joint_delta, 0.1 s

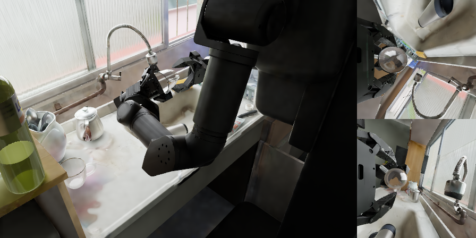R joints -13 -17 12 -81 -77 60 34, 434 22 317, 28 96 5, 22 -2 -98, 95. L joints -2 23 -10 -95 154 36 46, 437 26 309, 39 -88 -28, 63 3 78, 82. Camera -278 683 817, 57 -58 -58, -71 -70 0

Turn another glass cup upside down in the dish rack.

R497506503498503497493460 L500500500500500500500459
